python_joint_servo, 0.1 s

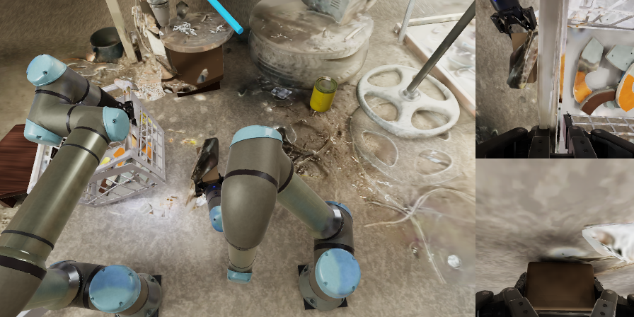R joints -13 -127 -141 31 41 50, 427 60 26, 81 19 -55, -22 98 0, 70. L joints 79 -104 108 -115 -103 -21, 479 290 340, 29 -27 -92, -11 95 -31, 15. Camera -151 -43 1027, 55 -1 -83, -6 -100 -3
right.servo_j([-0.223, -2.212, -2.465, 0.533, 0.709, 0.876])
right.gripper.move(0.070)
left.servo_j([1.382, -1.814, 1.884, -2.000, -1.790, -0.370])
left.gripper.move(0.015)

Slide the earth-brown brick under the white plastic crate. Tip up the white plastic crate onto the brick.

right.servo_j([-0.221, -2.211, -2.458, 0.524, 0.712, 0.876])
right.gripper.move(0.029)
left.servo_j([1.393, -1.816, 1.882, -1.999, -1.799, -0.361])
